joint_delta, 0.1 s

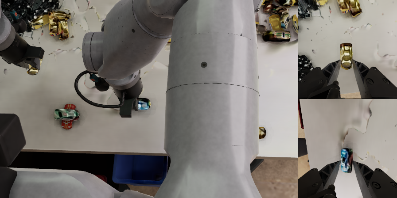R joints 9 -89 -54 -91 89 36 9, 333 -7 35, 0 0 -100, 100 0 0, 31. L joints 161 59 -107 -85 -146 34 10, 415 278 68, 0 0 -100, -12 -99 0, 28. Camera -3 -202 864, 38 18 -91, 7 -98 -16

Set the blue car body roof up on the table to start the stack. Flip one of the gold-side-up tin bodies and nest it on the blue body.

R478493492519495494496493 L492497500491503500493494
